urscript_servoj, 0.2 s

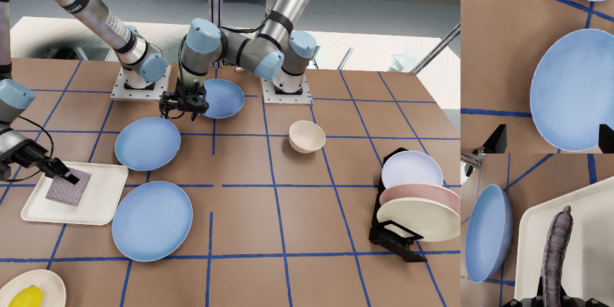R joints 44 -64 115 -121 -40 -46, 561 -465 66, 38 71 -60, 1 -65 -76, 6. L joints -126 -103 -113 -38 76 -50, 356 -125 156, 7 -35 -93, 20 -91 36, 88. Camera 813 17 707, -50 6 -87, 2 100 6
servoj([0.7732, -1.1133, 2.0157, -2.1037, -0.6947, -0.8063]) # right
rq_move(238) # right
servoj([-2.1962, -1.7896, -1.9772, -0.6602, 1.3315, -0.8755]) # left
rq_move(1) # left

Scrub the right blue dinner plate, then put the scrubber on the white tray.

servoj([0.7717, -1.1083, 2.0120, -2.1046, -0.6936, -0.8071]) # right
rq_move(254) # right
rq_move(0) # left
